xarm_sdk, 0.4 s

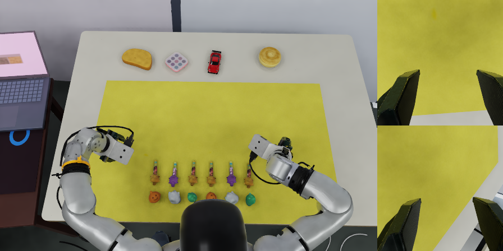R 328 -254 87, 59 -33 -74, 63 -39 67, 53. L 330 249 89, 19 -25 -95, -84 45 -29, 54. Camera -10 42 972, 43 -1 -90, -2 -100 0
right.set_servo_cartesian([327.9, -254.1, 87.2, 137.6, -1.0, 59.3])
right.set_gripper_position(566)
left.set_servo_cartesian([329.8, 249.4, 89.0, -163.0, -7.3, -120.4])
left.set_gripper_position(578)

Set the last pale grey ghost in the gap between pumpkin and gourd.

finish()
